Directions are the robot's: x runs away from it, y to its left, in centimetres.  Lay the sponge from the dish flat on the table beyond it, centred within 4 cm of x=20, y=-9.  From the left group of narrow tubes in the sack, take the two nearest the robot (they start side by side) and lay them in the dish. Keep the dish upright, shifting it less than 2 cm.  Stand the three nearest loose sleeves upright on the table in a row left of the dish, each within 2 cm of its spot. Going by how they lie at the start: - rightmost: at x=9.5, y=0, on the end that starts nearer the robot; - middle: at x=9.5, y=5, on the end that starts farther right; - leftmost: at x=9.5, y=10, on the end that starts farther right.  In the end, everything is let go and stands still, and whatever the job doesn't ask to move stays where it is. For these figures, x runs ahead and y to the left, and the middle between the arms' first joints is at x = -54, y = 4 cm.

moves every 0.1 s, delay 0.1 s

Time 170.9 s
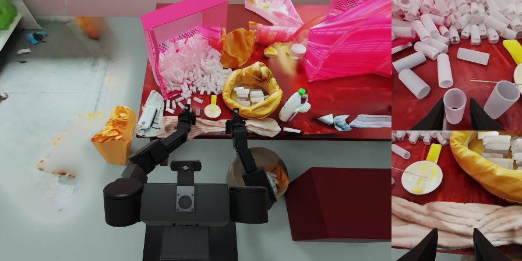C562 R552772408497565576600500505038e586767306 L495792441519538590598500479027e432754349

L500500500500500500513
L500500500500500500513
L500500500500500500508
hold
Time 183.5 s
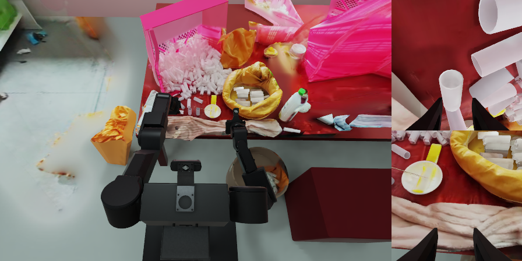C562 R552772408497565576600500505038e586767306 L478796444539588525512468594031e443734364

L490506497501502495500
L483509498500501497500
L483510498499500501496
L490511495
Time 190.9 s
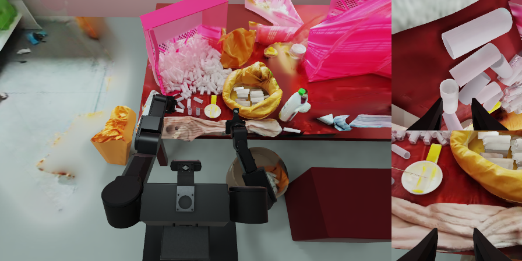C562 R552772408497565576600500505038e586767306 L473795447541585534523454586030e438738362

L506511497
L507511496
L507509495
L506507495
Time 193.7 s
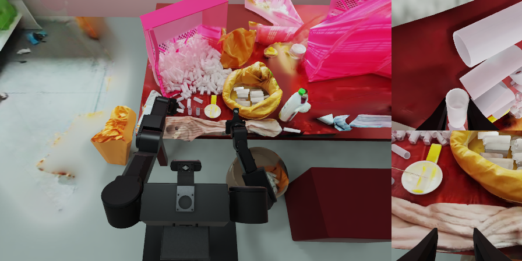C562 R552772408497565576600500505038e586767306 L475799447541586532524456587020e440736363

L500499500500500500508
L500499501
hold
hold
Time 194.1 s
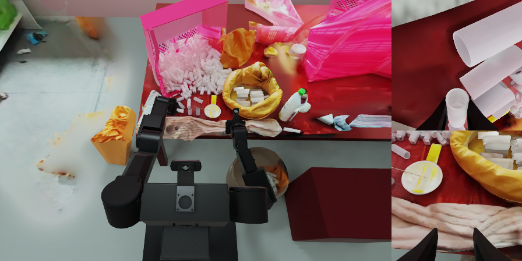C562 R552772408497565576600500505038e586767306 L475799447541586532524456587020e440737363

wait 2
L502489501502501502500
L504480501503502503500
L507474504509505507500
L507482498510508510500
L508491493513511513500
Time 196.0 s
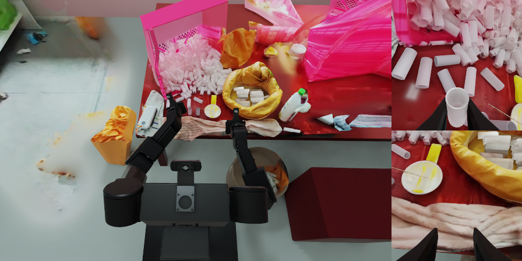C562 R552772408497565576600500505038e586767306 L479779443511555583593465512020e426755347

L506511491515513520500
L504516492513511519500
L503519493512511517500
L498528494507507513500
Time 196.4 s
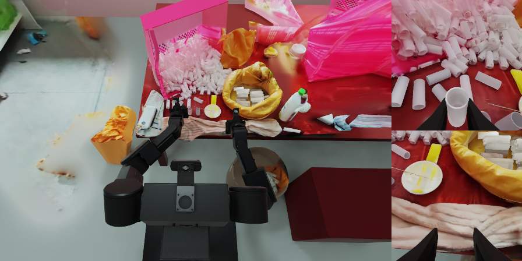C562 R552772408497565576600500505038e586767306 L484777443517531593598490486020e422755346

L492537494502503510500
L492531494499501507500
L494521494498500504500
L497512494
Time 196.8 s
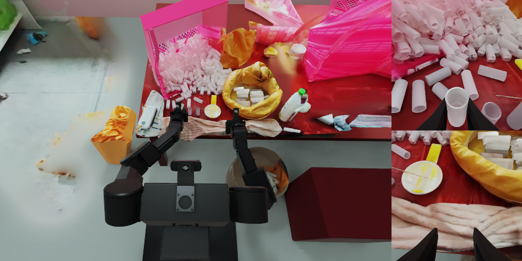C562 R552772408497565576600500505038e586767306 L483783442517529594599498483020e422755346

L497511495
L497511495
L497512495
L497510495
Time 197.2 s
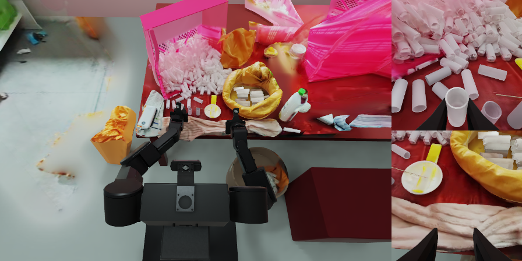C562 R552772408497565576600500505038e586767306 L483784442517529594598498483020e422755345

L497507497
L498502499
L498500500
hold
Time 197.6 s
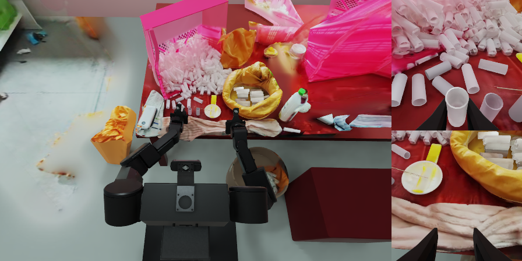C562 R552772408497565576600500505038e586767306 L483786441517530594598499483020e422756345

hold
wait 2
L501505502495500500500
L501508503492500501500
L501504506494500501500
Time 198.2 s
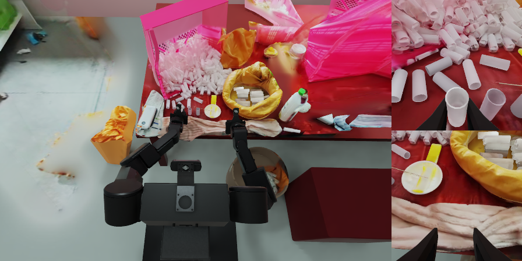C562 R552772408497565576600500505038e586767306 L482789440516535592598500483020e422756345

L504500507495500500500
L505497509495500500500
L505497508496500500500
L505499507
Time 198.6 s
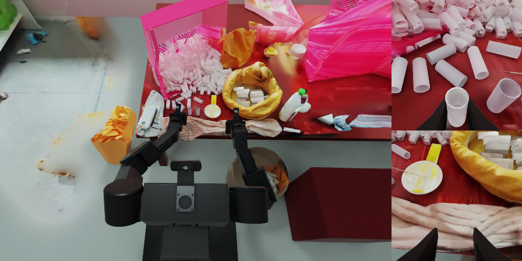C562 R552772408497565576600500505038e586767306 L480792442514544589599501483020e422754347

L507501504498500499500
L507501503
L507501502
L506501501499500499514
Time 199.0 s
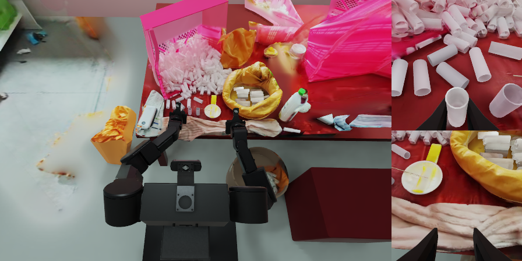C562 R552772408497565576600500505038e586767306 L480792443514545588599501484020e422753348

L506501501
L507499501499500499496
L509497501500501498495
L508496501
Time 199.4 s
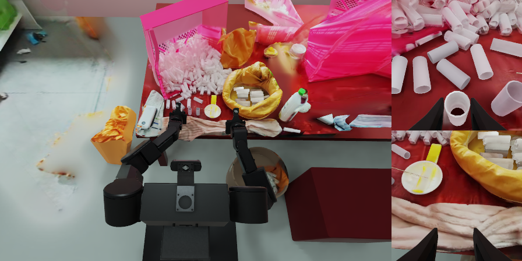C562 R552772408497565576600500505038e586767306 L481794442514546588599501483023e423753348

L503497501
L501497502
L501497502
L501498501
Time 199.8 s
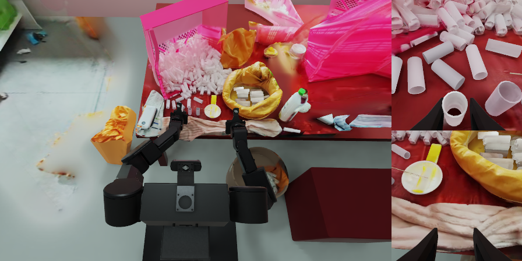C562 R552772408497565576600500505038e586767306 L482793442515546588599500483027e424753348

L500498501500500500513
L500499501500500500513
L500498501500500500508
hold
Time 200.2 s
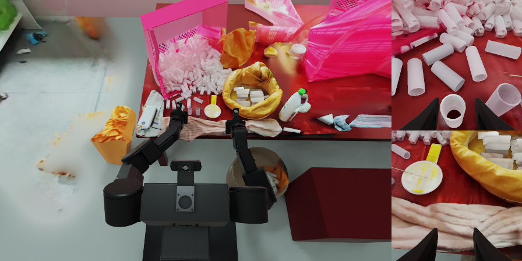C562 R552772408497565576600500505038e586767306 L482793443515546588599500483039e424753348

hold
hold
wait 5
R482499512497499500508 L499493496
R464499525493498499508 L497486493
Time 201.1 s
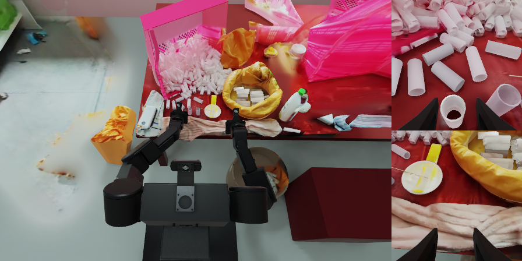C562 R552772408497566575600500504039e585766308 L482793442514547587599500484040e423753348

R449495537492496499505 L497477485
R449497538491496499500 L491476479
R455503535490498498500 L482478469502500500500
R455505533490498498500 L479483458
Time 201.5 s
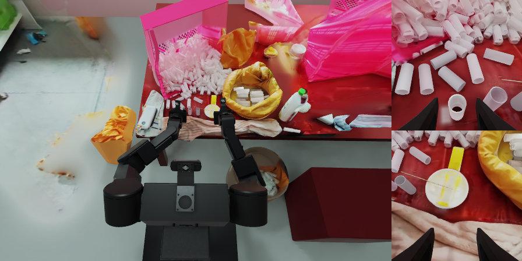C562 R535770420494574567600500509045e574764325 L479783439513546588599500485040e417752346

R453506530490498498500 L477487449500501500500
R455507528490498498500 L474484449
R457511525490498498500 L476480449500501499500
R461513523490498497500 L475480448e464503465
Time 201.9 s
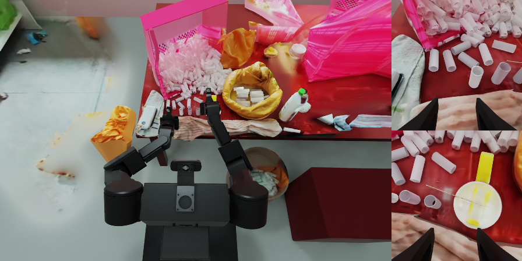C562 R515772433492583556599501512045e558756342 L466776420510547588599500488040e401753336

R473518517492498498500 L476480448501501499500e466502463
R483521513495499498500 L473483448500499498500
R494526507496500499500 L482485469
R499527506e499494506 L494490487
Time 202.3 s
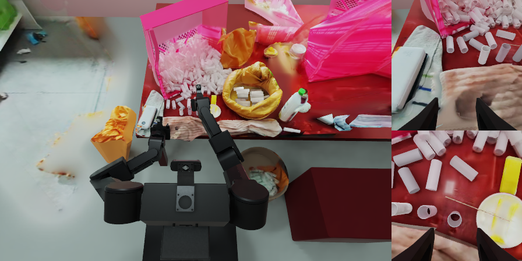C562 R507777439493586551599500514045e550751349 L457772405510548587599501488040e391753327

R499516503e501494505 L498497496
R502504502 L499499497
R501497503 L499499497
R501497503 L499499497
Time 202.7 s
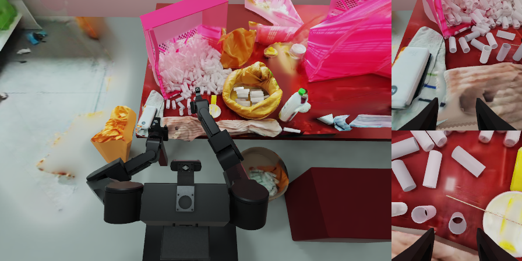C562 R506783439492587548599501514045e550751350 L456770403510547588599501488040e388752326

R501497503 L499500497
R501497503 L499501497
R501498502
hold
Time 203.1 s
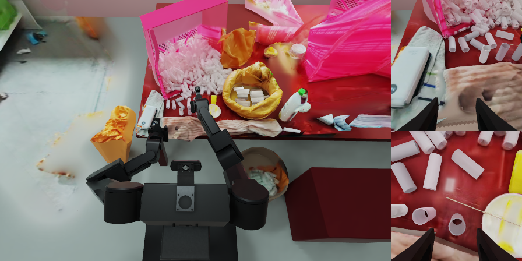C562 R506782440492587549599501514045e550750350 L456771403511547588599500488040e388752325

hold
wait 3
R500506502
R500510503
R500509501
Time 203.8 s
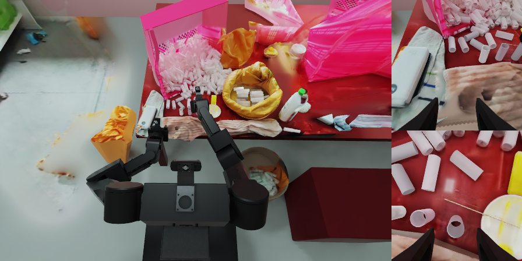C562 R507783440493587549599500514045e550750350 L456770403511547588599500488040e388752325

R499508500
R497506501
R498508501
R498509500
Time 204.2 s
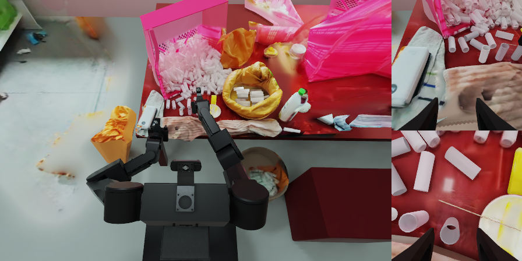C562 R508787441494587549599499513045e550750350 L456770403511547588599500488040e388752325

R498508500
R496507500e501497502
R495504499e501497502
hold
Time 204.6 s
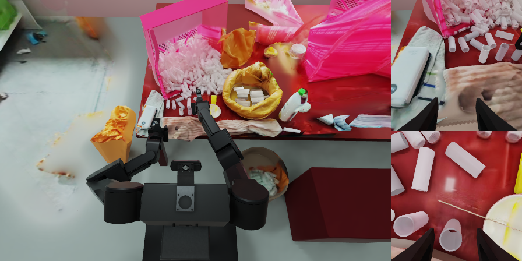C562 R507790441492587548599501514045e549750350 L456770402511547588599500488040e388752325

R499498501501500500492
R499498501501500500492
R499499501501500500485
R498499500501500500485
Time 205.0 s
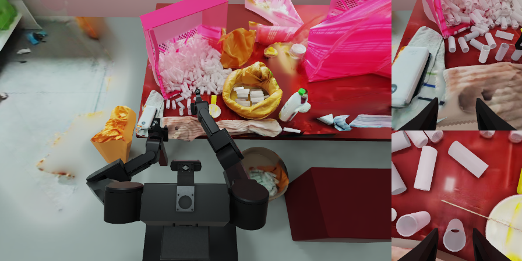C562 R506790441492587549599501514032e549749351 L456770402511547588599500488040e388752325

R499499500500500500485
R499499500500500500486
R499499500500500500488
R500499500500500500488
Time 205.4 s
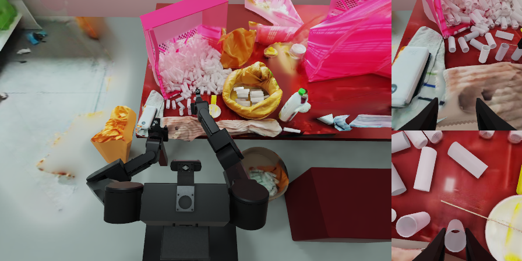C562 R506790441493587549599501514020e549749351 L456770402511547588599500488040e388752325

R500499500500500500492
R500499500500500500492
R500499500500500500492
hold
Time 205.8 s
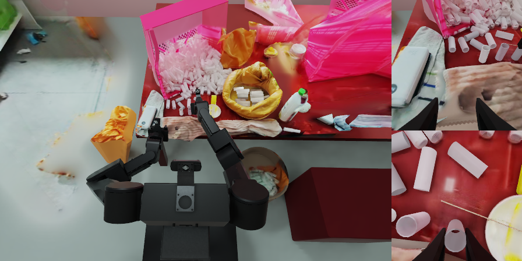C562 R507790441493587549599501514020e550749351 L456770402511547588599500488040e388752325

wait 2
R505486500
R510472501
R522463506503502500490
R534461511504505500490
R550467512503508501490
